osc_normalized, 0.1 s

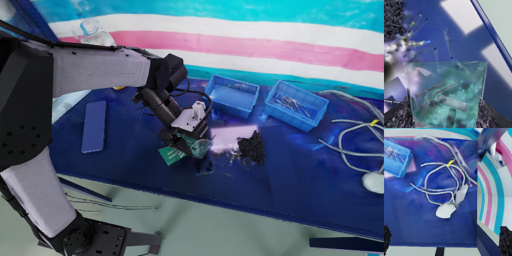R 276 -353 310, 45 2 -89, -1 -100 -2, 94. L 257 86 51, -36 -61 -70, -91 39 13, 53. Camera 56 4 566, 43 18 -89, 21 -97 -10

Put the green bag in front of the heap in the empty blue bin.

[0.000, 0.000, 0.000, 0.000, 0.000, 0.000, -1.00, 0.031, -0.008, 0.037, 0.053, -0.028, 0.137, -0.09]
